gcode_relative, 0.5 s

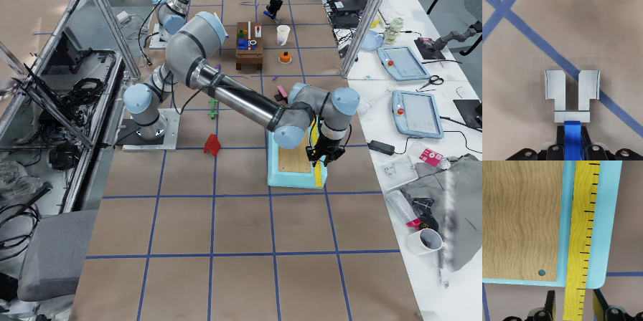R 729 -664 168, 0 -13 -99, 100 2 0, 39. L 656 532 29, -1 0 -100, -75 -66 1, 17. Camera 434 -1117 997, 0 49 -87, 100 -1 -1

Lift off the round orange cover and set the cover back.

T1 G91 G1 X-8.0 Y140.5 Z2.7 A-1.2 B-0.3 C16.2 S38.7
T2 G91 G1 X0.3 Y-0.2 Z2.6 A0.0 B0.0 C0.0 S0.0
